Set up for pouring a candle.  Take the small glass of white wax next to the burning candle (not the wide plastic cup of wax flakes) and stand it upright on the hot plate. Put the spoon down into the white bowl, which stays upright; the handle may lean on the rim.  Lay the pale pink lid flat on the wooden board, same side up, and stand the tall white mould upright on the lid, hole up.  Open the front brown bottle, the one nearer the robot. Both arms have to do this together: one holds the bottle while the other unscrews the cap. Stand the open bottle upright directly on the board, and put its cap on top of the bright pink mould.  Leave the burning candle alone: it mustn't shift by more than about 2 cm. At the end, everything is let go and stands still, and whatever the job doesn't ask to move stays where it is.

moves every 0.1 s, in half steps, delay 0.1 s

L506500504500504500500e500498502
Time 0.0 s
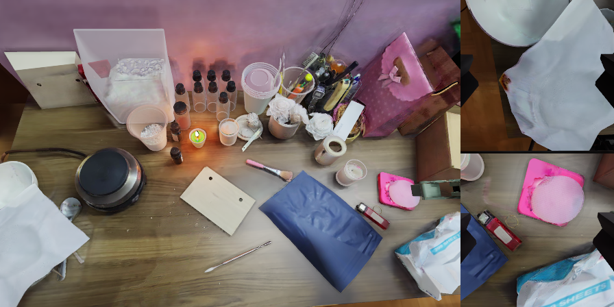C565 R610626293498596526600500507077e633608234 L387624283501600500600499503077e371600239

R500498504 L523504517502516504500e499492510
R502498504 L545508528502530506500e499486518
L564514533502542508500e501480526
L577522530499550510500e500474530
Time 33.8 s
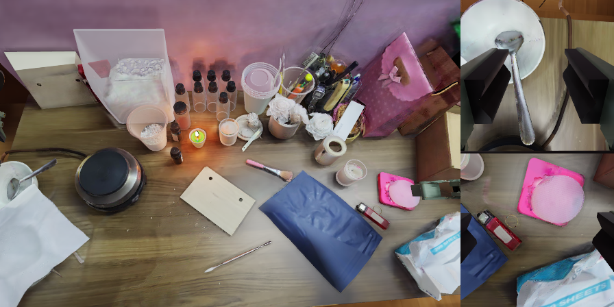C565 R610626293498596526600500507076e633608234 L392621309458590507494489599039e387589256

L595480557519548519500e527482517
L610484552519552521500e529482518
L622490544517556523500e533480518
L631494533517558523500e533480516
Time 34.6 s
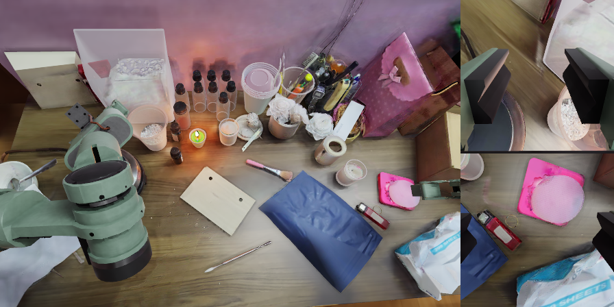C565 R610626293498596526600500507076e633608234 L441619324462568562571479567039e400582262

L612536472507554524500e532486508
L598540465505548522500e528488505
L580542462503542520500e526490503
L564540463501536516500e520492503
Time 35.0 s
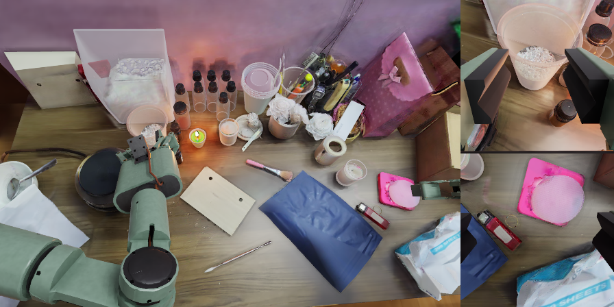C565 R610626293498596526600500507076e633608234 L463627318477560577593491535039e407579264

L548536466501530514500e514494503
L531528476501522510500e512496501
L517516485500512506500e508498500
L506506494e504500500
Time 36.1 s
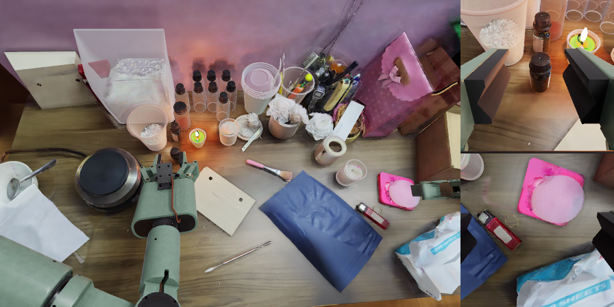C565 R610626293498596526600500507076e633608234 L473634312488556582599500515039e410578264

L502524506512500501500
L500526506514500501500
L500526506514500503500
L502526506512500503500
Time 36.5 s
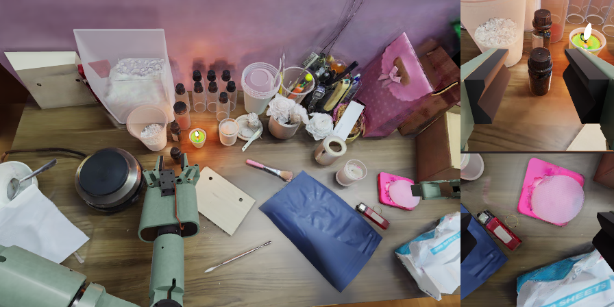C565 R610626293498596526600500507076e633608234 L473639314487548587599500515039e412582261

L502526504512500503500
L502526504514500503500
L502526504514500501500
L502526504512502501500
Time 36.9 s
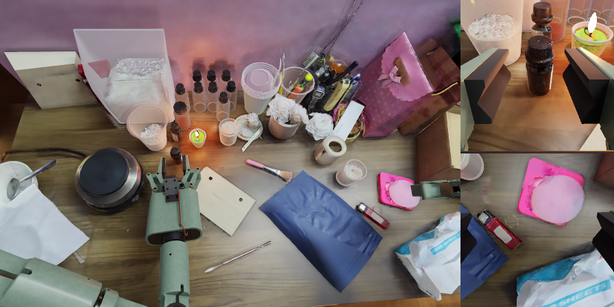C565 R610626293498596526600500507076e633608234 L473644315486539591599500515039e416586257

L502526504512502503500
L502526506512500503500
L502526506512500503500
L499522512510500501500
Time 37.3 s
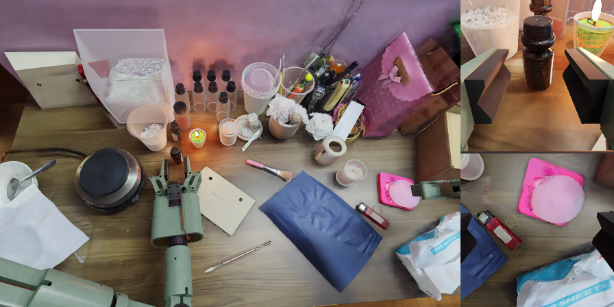C565 R610626293498596526600500507076e633608234 L473650316486530594599500515039e419589253

L499518518506500500500
L497512522
L497506522
L499504516500500500496
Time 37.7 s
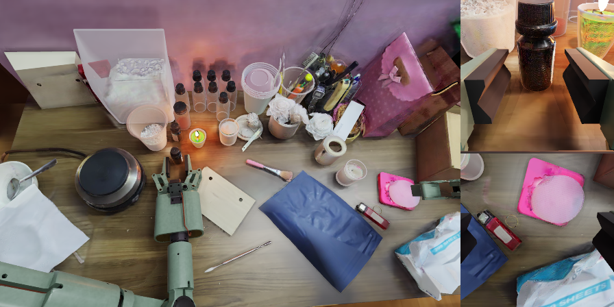C565 R610626293498596526600500507076e633608234 L473653320486526595599500515039e420591251

L500502508
L500500504502500500492
L500500500500500500484
L500500500500500500484
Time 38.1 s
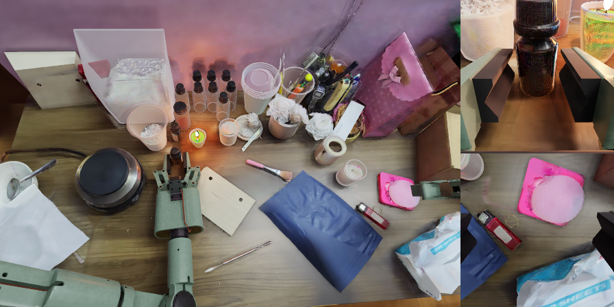C565 R610626293498596526600500507076e633608234 L473654322486526596599500515030e420591251

L500500500500500500484
L500500500500500500484
L500500500500500500492
L500500500500500500492
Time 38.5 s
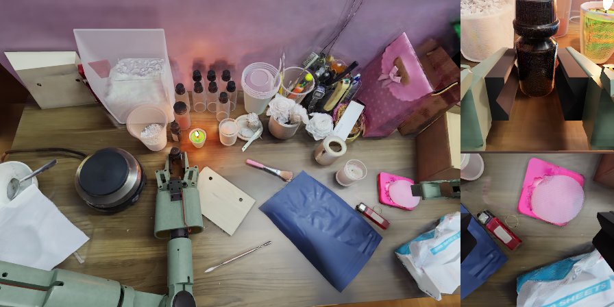C565 R610626293498596526600500507076e633608234 L473654322486526596599500515025e420591251

L500496500500500500492
L500492500
L500482500
L500474500
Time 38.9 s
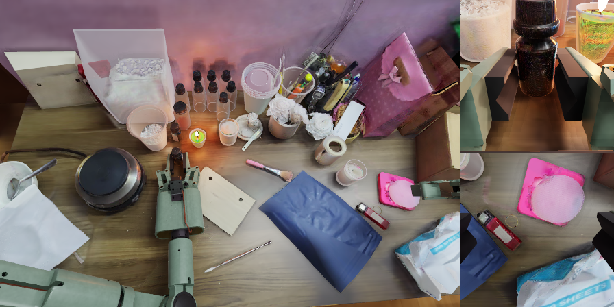C565 R610626293498596526600500507076e633608234 L474653321487526596599500514025e420590251

L498472502
L500472502
L500472502
L500474500
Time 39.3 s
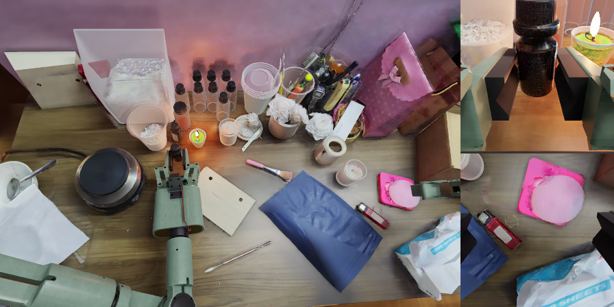C565 R610626293498596526600500507076e633608234 L474647321487526596599500514025e419588254

L500478500
L500482502
L500490502
hold
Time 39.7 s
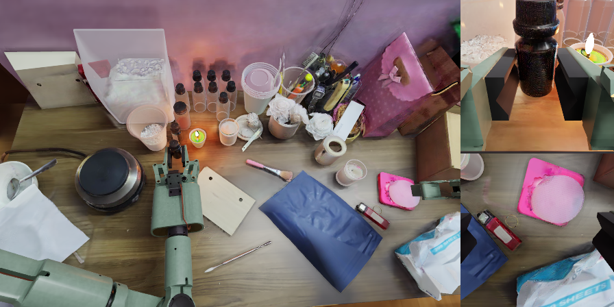C565 R610626293498596526600500507076e633608234 L474643321487526596599499514025e418587256

hold
hold
L516502491500508500490e496502500
L564504467502532500490e488504501
L614508428504558500490e478504501
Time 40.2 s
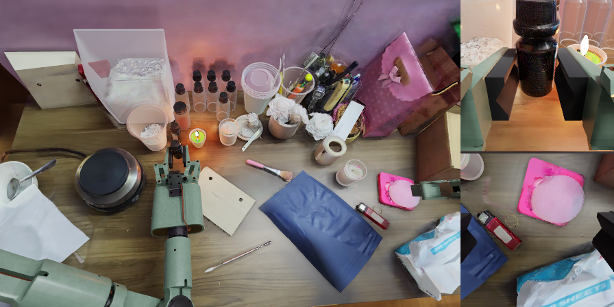C565 R610626293498596526600500507076e633608234 L477642320492526596600499508025e417587256

L634514385502574500490e472506501
L626518352498576500490e468506500
L594516353498564502490e474506501
L553510397498540500490e484504499
